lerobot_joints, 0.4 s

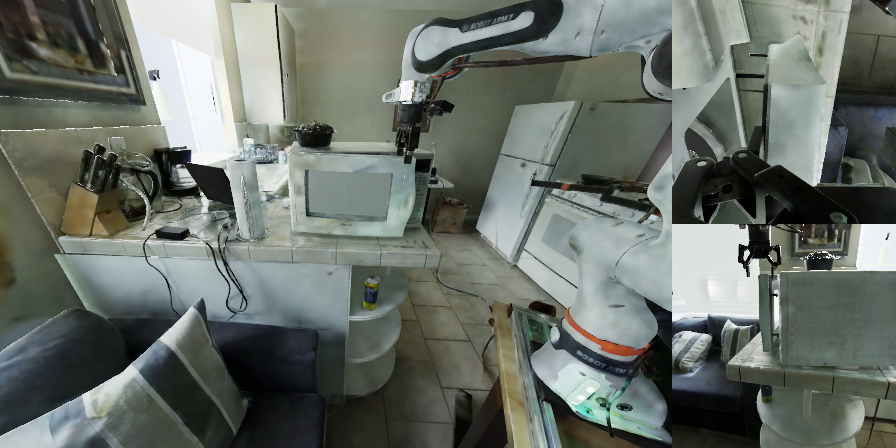R joints 28 -4 -46 -97 -1 94 -50, 510 -177 607, 1 5 -100, -52 85 4, 85. Camera 323 584 727, 45 -79 -42, -87 -50 1
{"j1.pos": 27.7, "j2.pos": -4.5, "j3.pos": -46.0, "j4.pos": -97.3, "j5.pos": -0.6, "j6.pos": 93.8, "j7.pos": -49.7, "grip.pos": 100}

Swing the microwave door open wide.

{"j1.pos": 28.9, "j2.pos": -16.9, "j3.pos": -33.0, "j4.pos": -108.5, "j5.pos": -3.8, "j6.pos": 93.9, "j7.pos": -19.1, "grip.pos": 100}
